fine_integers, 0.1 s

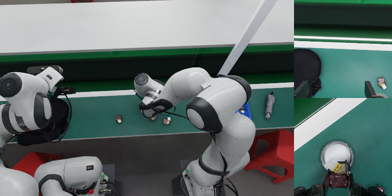R 442 -38 57, 14 -11 -98, -59 -81 1, 35. L 347 371 386, 46 2 -89, 4 -100 0, 90. Camera -99 6 1113, 48 -3 -88, -6 -100 1
44215,-3777,5709,29162,-9553,2644,3523,34714,37107,38649,-30426,-552,-7452,8960

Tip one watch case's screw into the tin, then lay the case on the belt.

46422,-5066,5426,27741,-12869,2388,2015,34713,37107,38651,-30426,-551,-7452,8960
